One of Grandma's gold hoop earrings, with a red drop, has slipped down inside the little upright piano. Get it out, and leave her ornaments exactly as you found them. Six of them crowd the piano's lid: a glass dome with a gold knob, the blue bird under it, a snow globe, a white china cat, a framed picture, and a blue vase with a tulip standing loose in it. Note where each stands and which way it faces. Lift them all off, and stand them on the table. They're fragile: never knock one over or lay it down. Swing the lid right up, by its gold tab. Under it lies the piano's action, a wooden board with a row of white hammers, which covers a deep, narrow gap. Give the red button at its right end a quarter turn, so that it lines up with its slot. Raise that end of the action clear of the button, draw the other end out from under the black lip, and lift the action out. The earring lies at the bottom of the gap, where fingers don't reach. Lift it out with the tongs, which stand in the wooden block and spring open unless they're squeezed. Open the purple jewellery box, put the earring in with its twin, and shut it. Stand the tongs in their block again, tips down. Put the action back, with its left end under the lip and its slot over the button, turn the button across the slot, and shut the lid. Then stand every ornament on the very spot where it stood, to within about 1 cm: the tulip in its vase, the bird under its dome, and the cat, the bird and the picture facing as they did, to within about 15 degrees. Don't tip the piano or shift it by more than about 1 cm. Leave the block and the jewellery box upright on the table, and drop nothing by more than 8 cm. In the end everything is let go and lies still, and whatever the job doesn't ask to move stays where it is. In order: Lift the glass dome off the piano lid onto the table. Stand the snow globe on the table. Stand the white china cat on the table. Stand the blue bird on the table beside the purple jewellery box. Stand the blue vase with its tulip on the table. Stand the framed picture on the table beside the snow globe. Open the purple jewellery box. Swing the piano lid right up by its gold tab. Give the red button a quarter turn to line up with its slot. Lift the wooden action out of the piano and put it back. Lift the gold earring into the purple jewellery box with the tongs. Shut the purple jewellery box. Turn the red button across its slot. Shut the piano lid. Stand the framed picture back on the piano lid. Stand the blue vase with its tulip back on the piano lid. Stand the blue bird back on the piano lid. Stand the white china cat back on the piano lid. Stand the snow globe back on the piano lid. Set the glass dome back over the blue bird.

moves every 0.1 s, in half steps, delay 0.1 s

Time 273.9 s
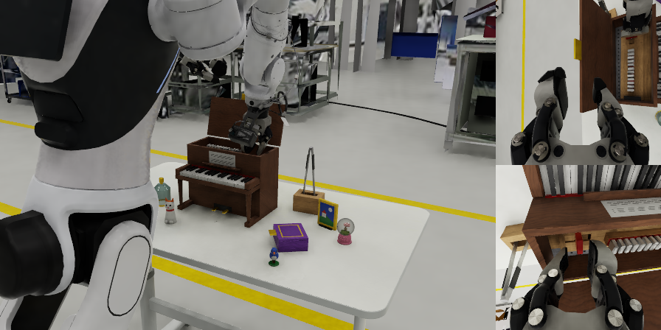C518 R503595576493598520414484549026e512471516 L481544605579561495456551426033e355507588

R573418458492500484500
R582418454492502481500
R581416455492500481500
R581418452491500482500
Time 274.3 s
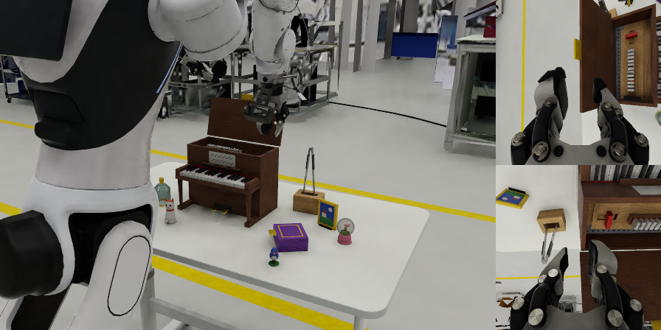C518 R517577567504599514413497549026e511456507 L481544605579561495456551426033e355507588

R581418455492502484500e495450448
R561438465494502487500e500464460
R541458478497502492500
R518482488
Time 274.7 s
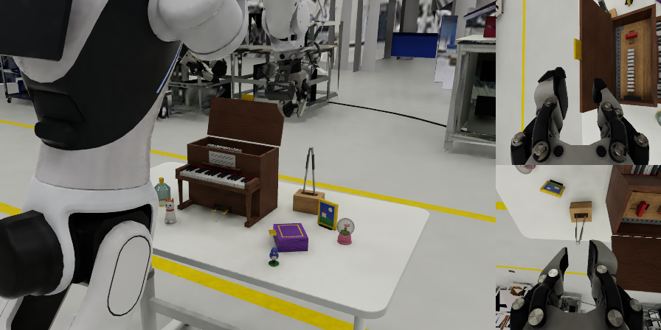C518 R529564559513599508413508549026e510448499 L481544605579561495456551426033e355507588

R509492496
hold
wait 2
R511512495500504500500 L513510501
R518524491501506502500 L524518501
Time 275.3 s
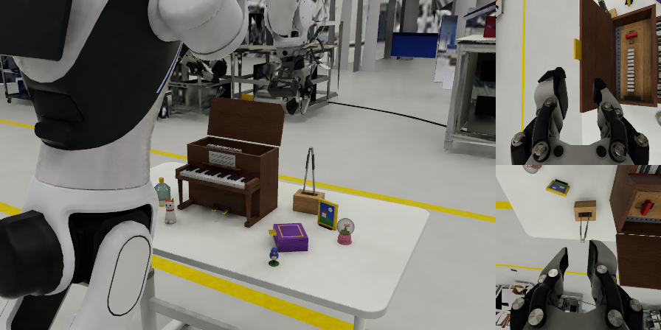C518 R532562558515599508413509549026e510447497 L481544605579561495456551426033e356508588

R526540485500514504500 L543534496
R531548482501522509500 L553542494
R526540485500518507500 L545538492
R526536485498522508500 L544536495
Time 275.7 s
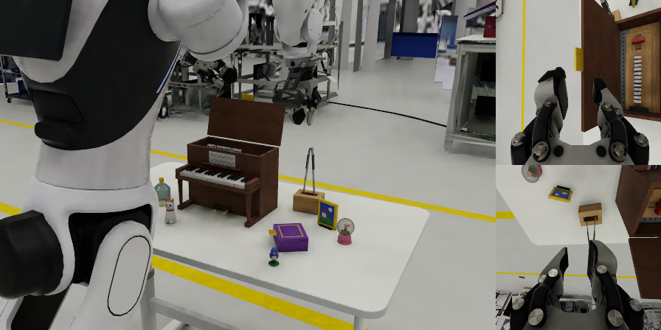C518 R537569555512599507419506558026e515451498 L490550605579561495456551426033e363511589

R527538487500528512500 L550540496
R528540484500532514500 L543538493
R526538485499532513500 L533530495
R526534488500532512500 L522518500
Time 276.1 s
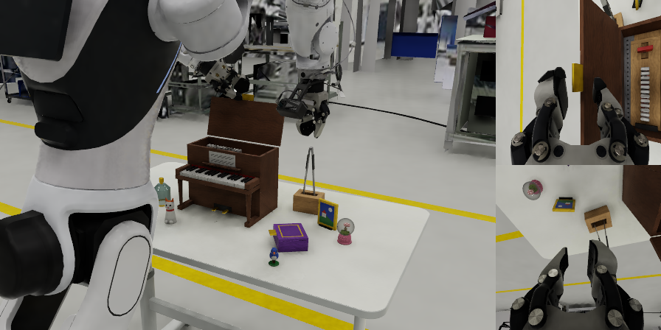C518 R541577552504600505431499573026e522456498 L498557604579561495456551426033e371514590

R525532486501532513500 L515514497
R523530488501532513500 L500506488503500498500
R523530488499532513500 L489500476507500496500
R521528489499530513500 L473502458513500494500
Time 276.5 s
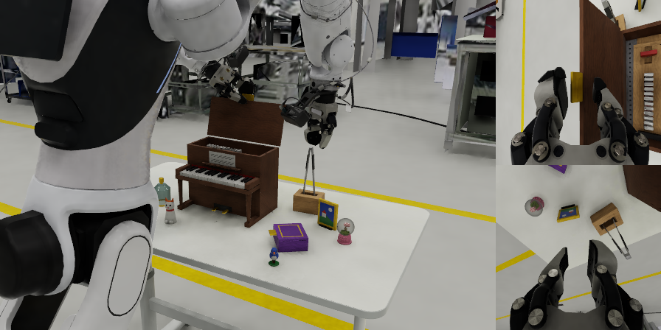C518 R545583550496600506450493586026e528462497 L501558602580560496457553427033e372515590

R520526490500530512500 L461506444516502492500
R513518494500520507500 L470510453509504496500
R513516494500518507500 L469520451509502496500
R515518493500526512500 L463528443515500493500
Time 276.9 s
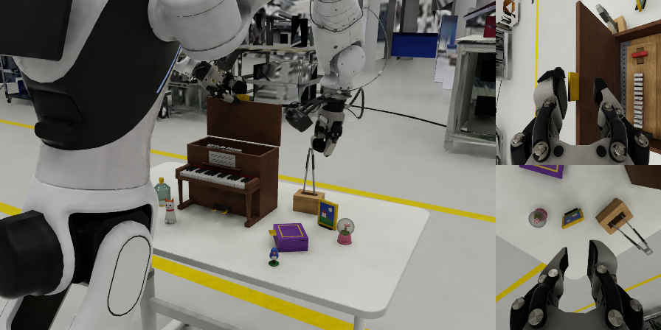C518 R548586549490599507465491593026e533466496 L496557595583555501460562432034e365516588

R512516492500520507500 L469528451508502497500
R513516494500518507500 L469540451506502498500
R513518494499524510500 L465550446514502496500
R511516495500520507500 L468546454507502500500
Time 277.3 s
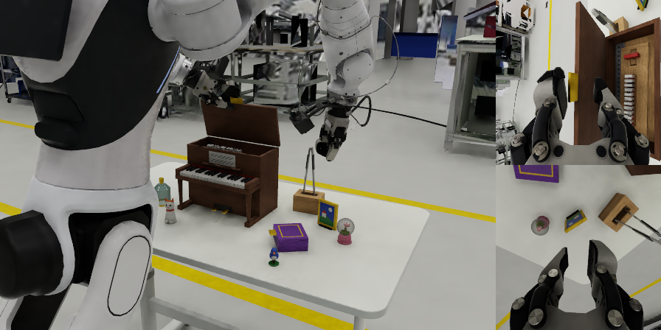C518 R550589548485599509480488597026e536470494 L492559588587549508466571439035e358518586

R511516495500520507500 L469554456507502500500e477528479
R511516495500526512500 L468558459513500494500e475534476
R511514495500518507500 L474548464508500497500
R509514496500518507500 L474558467507500500500
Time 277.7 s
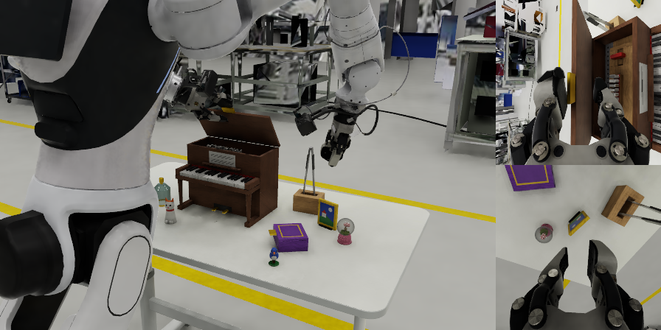C518 R552592547480597511497488599026e539474493 L487566579590542512470579447035e353523582

R509516496500526512500e521526481 L475564469515500493500
R511514495500518507500e517522482 L480554473508500497500
R509516496501520509500 L483556478506500501500
R511516498502528511500 L487554484511500495500
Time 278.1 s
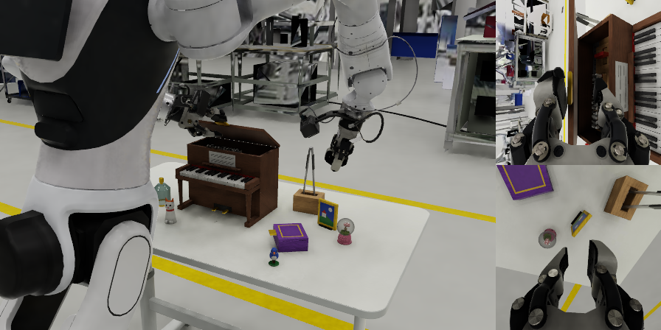C518 R554595546476596514511488599026e542478490 L483575573591538515473584453035e352527579

R516522492500532512500 L487558484511500495500
R515522493499530513500 L489558486509500499500
R513522494499530513500 L489556490509500499500
R513522494500532512500 L491554494508500497500
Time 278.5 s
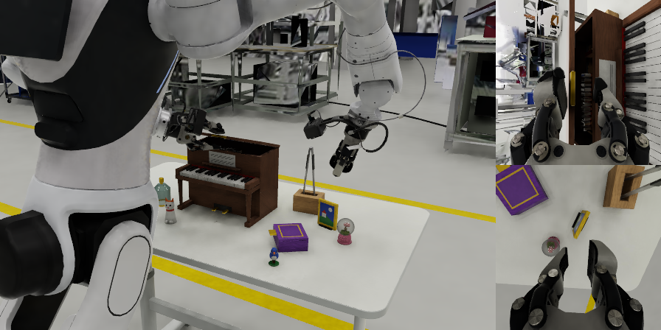C518 R557599545471593521535490593026e545483487 L482584571593531518478589461035e353532577

R512520492501532513500 L493544497506500498500
R512520492500530514500 L494534499
R511522495499530513500 L486514497
R509522496500530512500 L475502495
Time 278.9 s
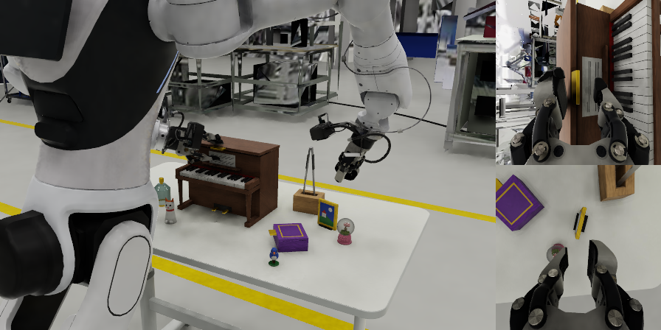C518 R559603544468590529556494583026e547488484 L481591570594529519479591465035e353535575

R505520497499524510500 L465494494
R502516499500516507500 L465494494
R499512503500512504500 L471494495
R501510502499510503500 L475496497
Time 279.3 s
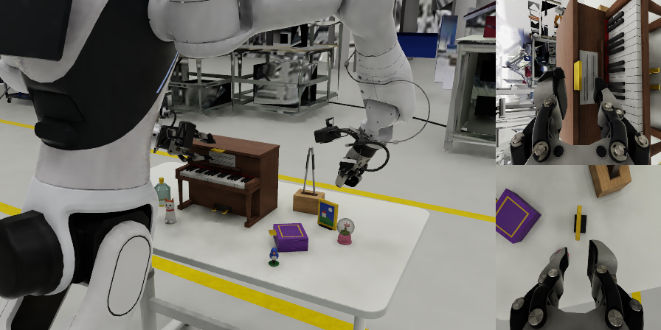C518 R560606544467588534568498573026e548491483 L475589569594529519479591465035e349533575

R500510500499508503500 L479496497
R500506500 L484498498
R501508502501504502500 L487498499
R500508504 L484498498
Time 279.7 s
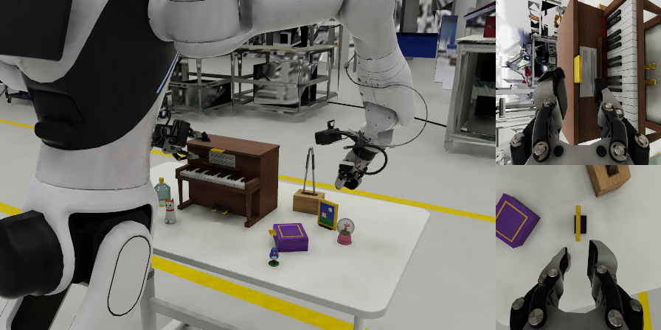C518 R559607545467587535572499570026e548493482 L472588568594529519479591465035e346531574

R498510504498504501500 L483498496
R498508504 L484498498
R497506502 L490500499
L496500500
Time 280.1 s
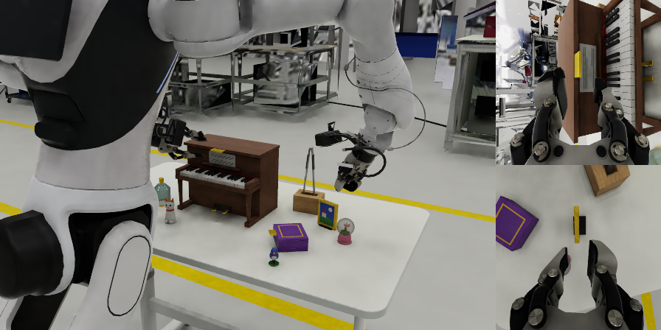C518 R559609545467587536573500568026e548494483 L470588568594529519479591465035e344530574

hold
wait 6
R495514508 L499502498
R488530515501500502500 L497502499502500499500
R477548520
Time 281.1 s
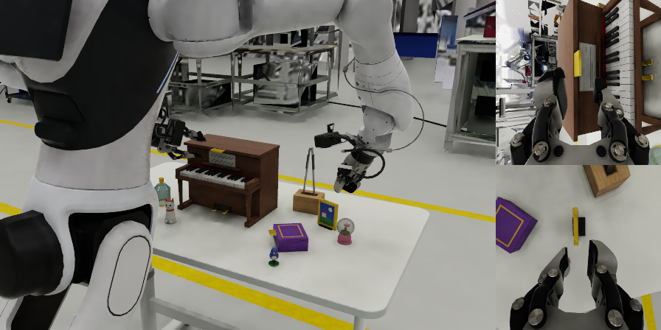C518 R559611546467587536574500568026e548496484 L469588568594529519479591465035e344530574

R475560524
R481542515
R485530510
R490528514
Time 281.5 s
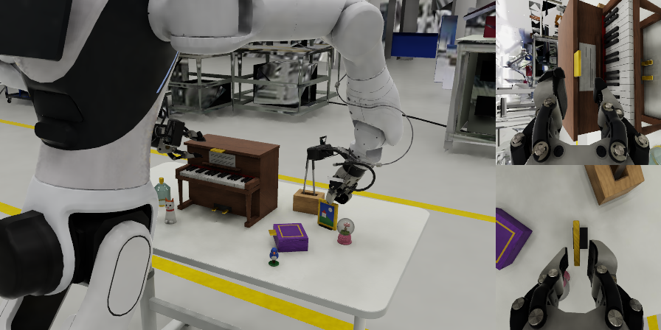C518 R555620550467587536573500568026e546503489 L469588568594529519479591465035e344530574

R488526510 L494500502497498499505
R490518507 L489498502496498500505
R496508505 L476494504489494502500
L468488506485492503500
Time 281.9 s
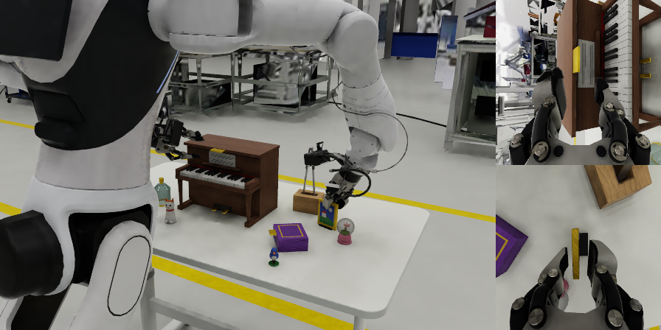C518 R553624552467587536573500568026e544507491 L467588568593530520479590462038e342528574

R500500500500500500474 L461486513483488504500
R497502499501500502474 L460486519481488503500
R497500499501500502486 L460488526481486503500
R500500500500500500493 L463488531482486505500
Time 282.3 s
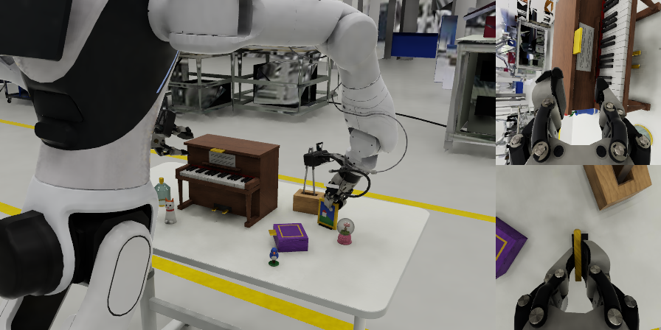C518 R553624552466587536573500568008e544508491 L459586572590536524480584449039e336523572

R500500500500500500493 L467490533481488503500
R502500499500500500493 L470492538482488502500
R500486500 L472496542483488504500
R500470500 L475496542482488505500
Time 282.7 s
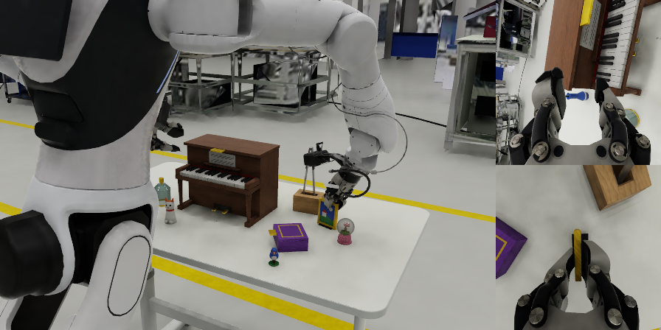C518 R553624552466587536573500568008e544507491 L452586578587542526483574435039e331517571

R499444503 L481496541485488503500
R498428504 L486496538488490500500
R495422508 L487500532488492500500
R490424511 L488502534489492502500
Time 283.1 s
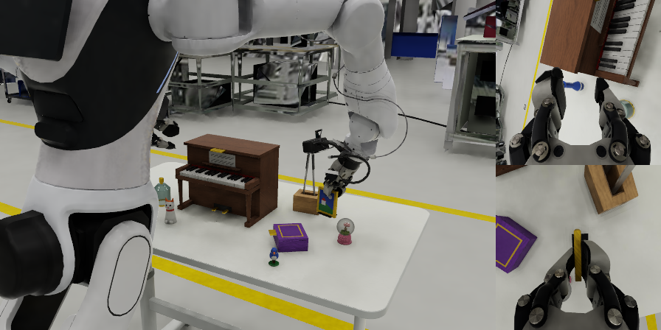C518 R552614552466587536573500568008e546498488 L448587585584548527487566426039e329513570

R484426513e508448468 L492502532489492502500
R483426514e507452467 L493500533489492502500
R485446514 L496500524494494502500
R481448519 L496500524494494502500
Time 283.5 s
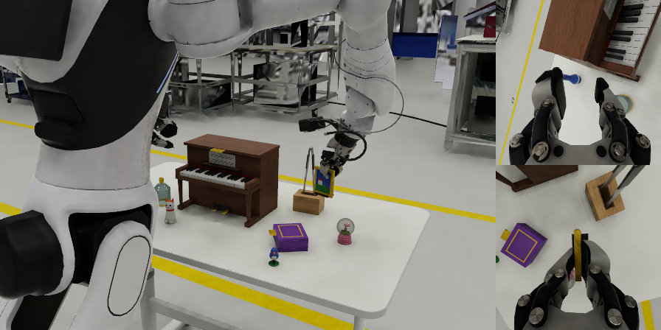C518 R549600554466587536573500568008e547487483 L446588591581552528490559420039e328512570

R474442519 L494504528489494502500
R470430524 L494504535489492502500
R478452517 L497500525493494500500
R473456517 L498502523493494500500
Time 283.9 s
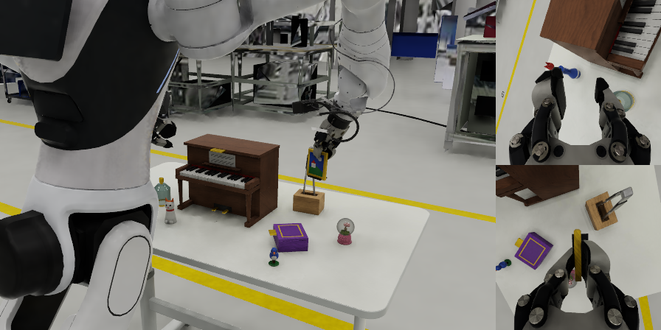C518 R544589557466587536574500568008e546480481 L444589596579555528493553415039e328511570

R465450523 L497504525491494501500
R457440530 L499506532489492502500
R470456524 L502500522493494500500
R467462523 L502502522493496500500
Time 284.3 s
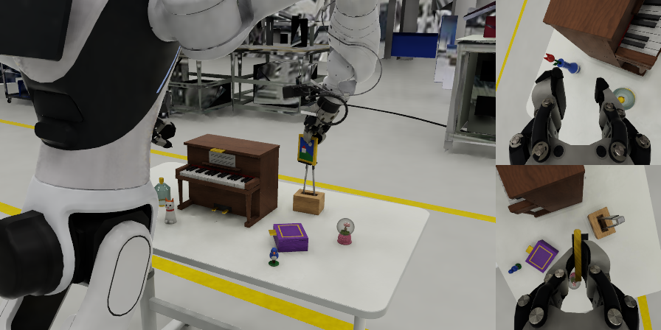C518 R538580561466587536574501568008e544473481 L443591601576558528497546411039e329511571

R459458529e491480501 L502508525489494502500
R447450536e488478503 L503508531489492502500
R462464527 L504502521493496500500
R462470527 L504504521493494500500
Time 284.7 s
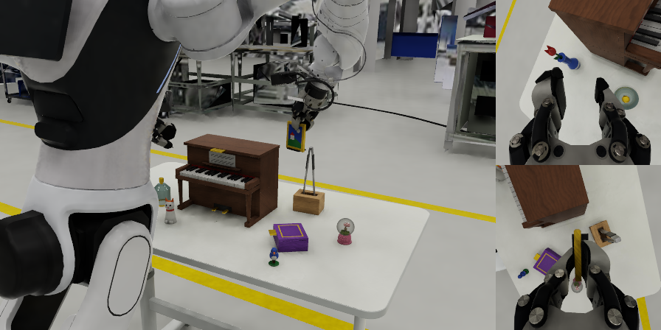C518 R530573566466587536574501568008e542469482 L442593605574562526500540408039e330512572

R454468532 L505508526489492502500
R440460539 L504510528489494502500
R458472527 L505504523493496500500e507514500
R458478527 L506506520493494500500e508516502
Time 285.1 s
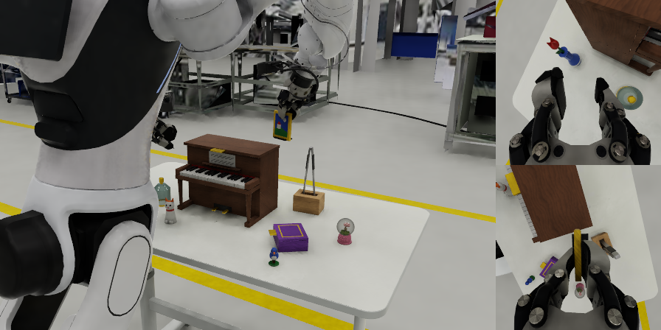C518 R521567572466587536574501568008e538466485 L442595610572564525504533406039e332514573

R451480534 L506514520489492502500
R436476541 L506516524488492503500
R455482529e490500518 L509506521493496500500
R457486530e491506520 L510506520493496500500
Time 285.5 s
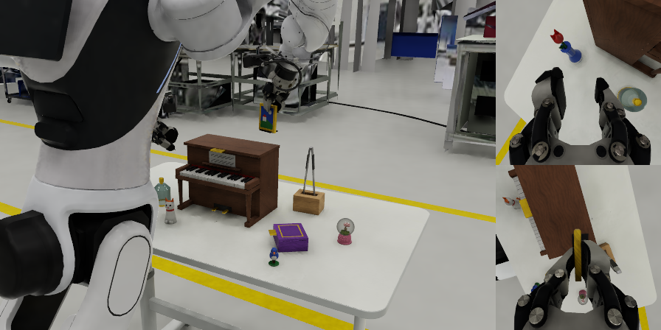C518 R511563578466587536574500568008e534464490 L442598614570568524508526404039e334516574

R447490536 L511512521489492502500
R435490542 L512514526489492502500
R455494529 L511508517493496500500
R455498529 L511510517491494501500
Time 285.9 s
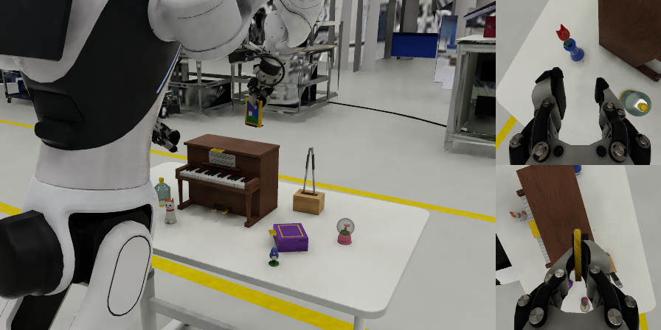C518 R501561585466587536574500568008e531464496 L443601618568570522512519403039e338519575

R447502536 L514514517489494502500
R435502542 L517516522489492502500
R455502529e487516528 L513510516493494500500
R455508529e487522528 L516510511493496500500
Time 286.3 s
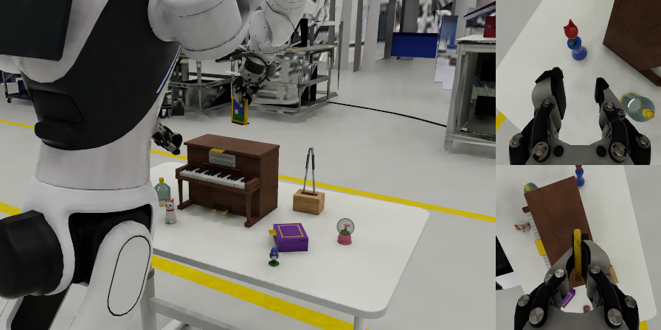C518 R491561591466587536574500568008e526465502 L444605622565573520517512402039e341521577

R447514536 L518516512489494502500
R438516537 L521516515489494502500
R454512528 L518510512493496500500
R465514523 L517508508494496499500
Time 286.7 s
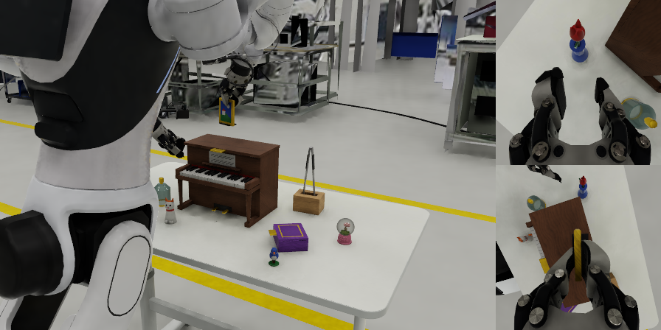C518 R482563598466587536573500568008e522469509 L446609624563575518521506402039e346524578

R471516521 L515510505496496500500
R472516516 L515508505496498500500
R476514515 L513506506
R482510512 L512504504497498499500
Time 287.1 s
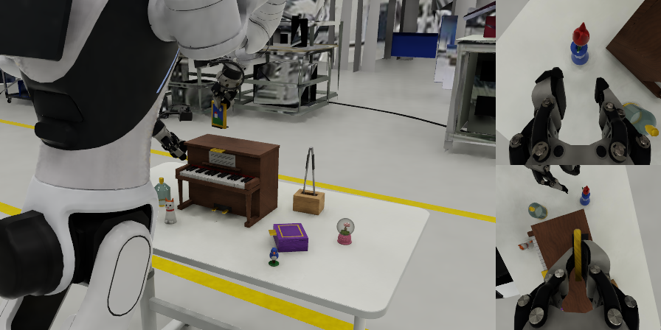C518 R476566601466587536573500568008e519472513 L448611625563576517523503403039e349526579

R485508510 L511502502
R487508509e500516507 L510502501
R493504507e502514503 L508500502
R493506504 L510500501497500499500
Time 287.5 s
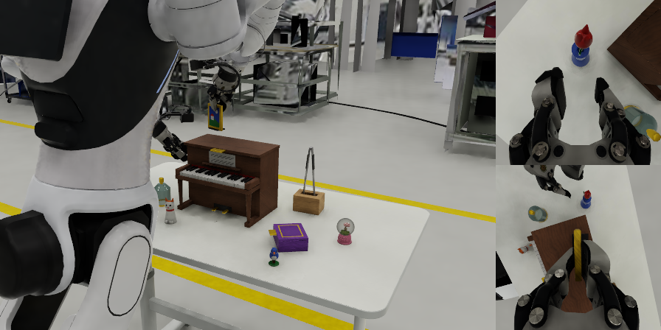C518 R473568603467587536573500568008e517474515 L449612626562577517524502403039e350527579

R497508507 L511504502
R494512506 L511504502
R496508505 L510500501
L507496500
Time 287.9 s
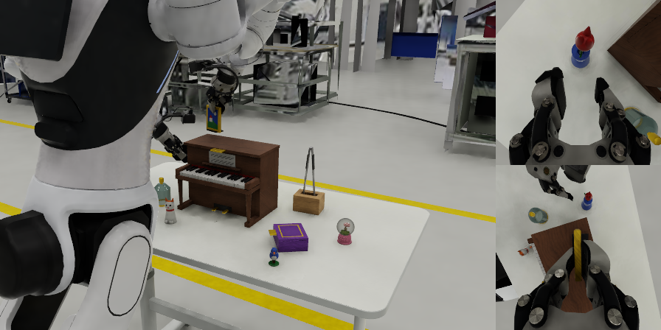C518 R472570603466587536573500568008e517476516 L450614626562577516524500403039e352527580

L507496500
L507496500
L506496498
L503498501
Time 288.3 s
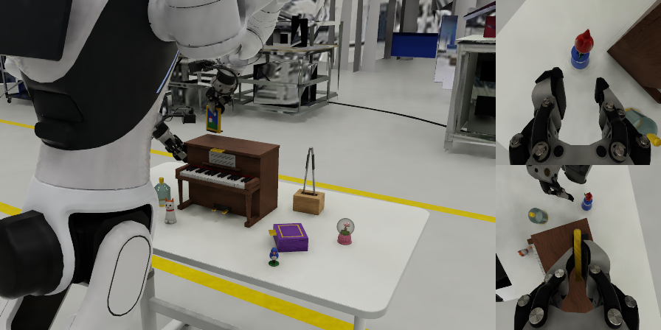C518 R472570604466587536573500568008e517476516 L451614626562577516524500403039e352528580

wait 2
R500504500 L514512503500498500500
R499510498 L522524505
R499516498 L537542505
R499520498 L540556507
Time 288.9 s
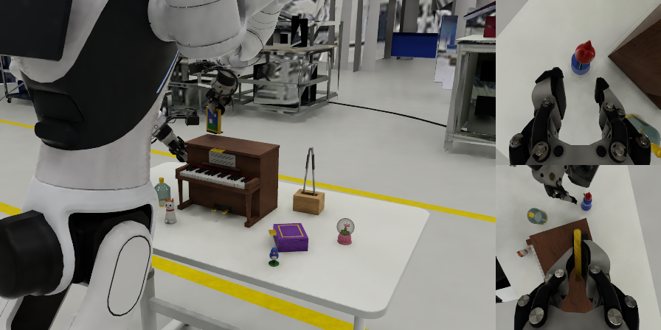C518 R472571604466587537573500568008e517477516 L454616627562576516525501403039e356530580

R500514500 L527538501
R500508500 L518526502
R500506500 L516528506
R500506500 L518524502
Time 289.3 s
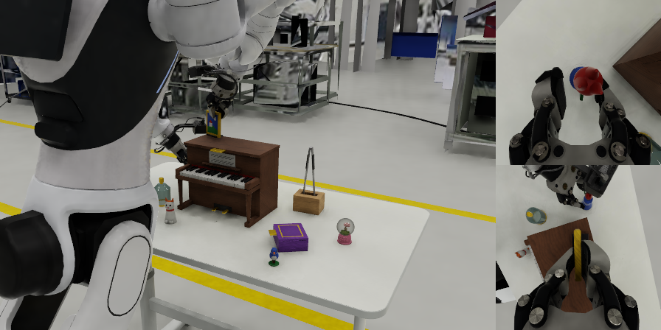C518 R472574604466587537573500568008e517478517 L460624628562577516525500403039e364534580

R500504500 L512516500
L506510501
L503506501
R500500500500500500520 L500504500500500500470
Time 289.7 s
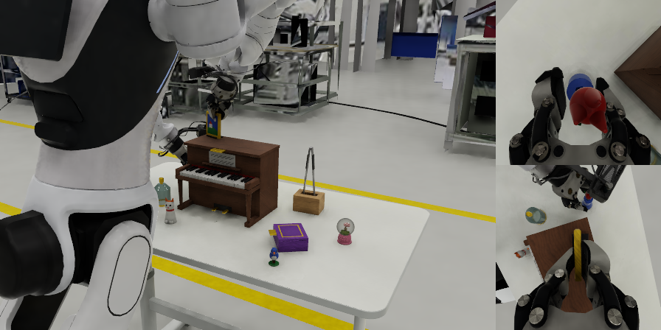C518 R472574604466587536573500568008e517479517 L462626629562577516525500403039e368536580

R500500500500500500520 L499502498500500500470
R500500500500500500515 L499502498498500501481
L497502499498500501488
L497502499500500500488
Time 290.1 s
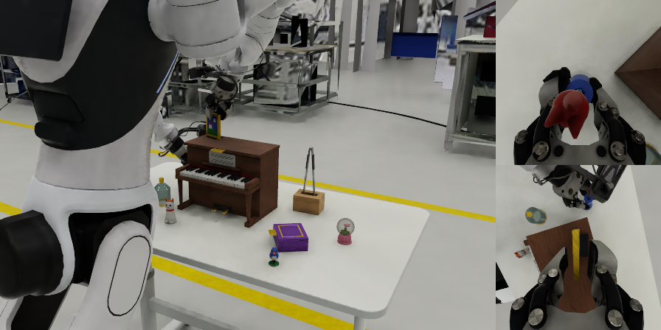C518 R472574604466587536573500568026e517479517 L462626629562577516525500403022e368536580

L497502499500500500488
hold
R504490495 L497494499
R510478489 L497488499
R520460483 L500466500
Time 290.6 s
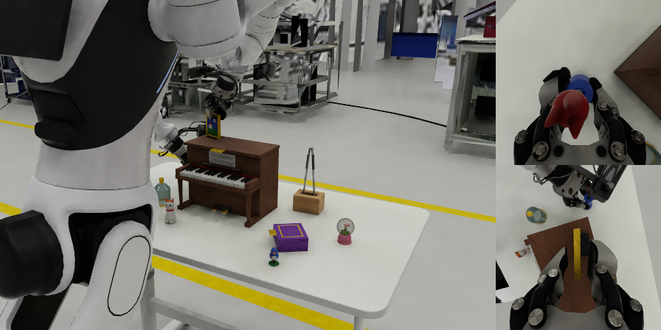C518 R473574603466587536573500568026e517478516 L462626628562577516524500403022e368535580

R526448478 L502448503500502500490
R539458468500500500514 L507430507502506499490
R550472456500500500514 L510424508502510499490
R539488465500502500509e540492462 L509444506501506497490
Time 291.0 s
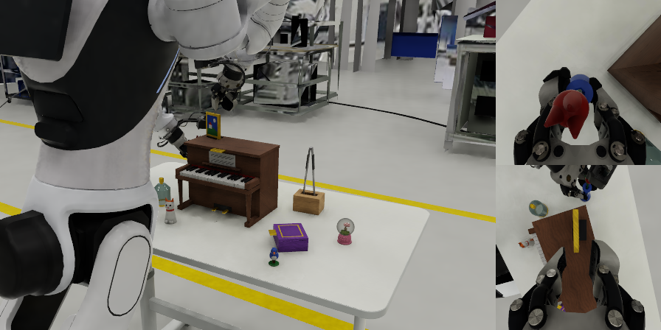C518 R478566598466587536573500568035e522472510 L462617628562578513521500402022e364532581

R534500461e540498462 L510452508503506498490
R530510447 L509454503502508499490
R540514436 L513444506502508499490
R529508457 L510458508
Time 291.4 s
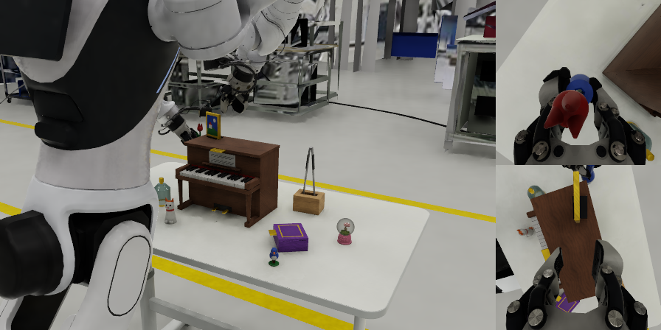C518 R486567588467587537573500568040e529470502 L464607628563577510516500401022e362528583

R525512458 L513458506501506497490
R526518445 L516456502499508498490
R532524432 L519446504502508499490
R522516453e530510462 L515458505502506499490
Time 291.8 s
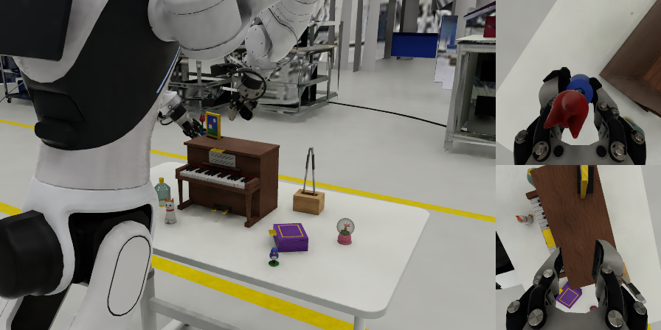C518 R491570578467587537573499568040e535469495 L466600628563577507511500401022e363525585

R520516454e530514462 L518460502502506499490
R519522445 L521458499502508499490
R521528434 L530448495501510497490e513496506
R516518451 L524460496501508497490e511500502
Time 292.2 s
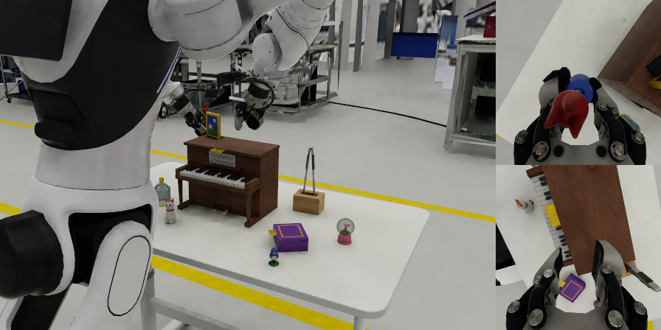C518 R496575568467587537573499568040e540471487 L469592628563578504506500400022e364522586

R516520451 L526464495501506497490
R519524445 L525464491500508500490
R520530432 L535452487501510497490
R515520452 L526464493501506497490
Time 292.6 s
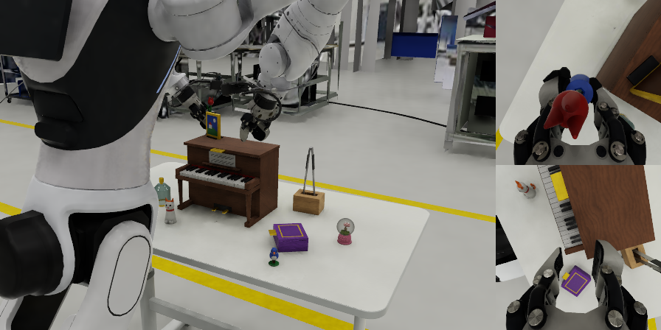C518 R500580557467587537573499568040e544472480 L473586626563577500500500400022e366522587

R513520454 L526468488502506499490
R515526445e521522451 L530466480500508500490
R516532433e522526443 L536458474501510497490
R511522450 L527470483501508497490
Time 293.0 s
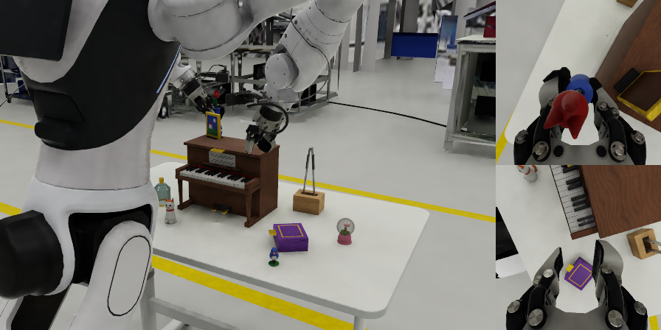C518 R503585547467587537573499568040e547475472 L478580623563577497496500400022e369520588

R510522453497510502500 L525472479501508497490
R515526445498516501500 L526472474500508500490
R514534434498518501500 L532466468502510499490
R507522452498514501500 L525474476501506497490
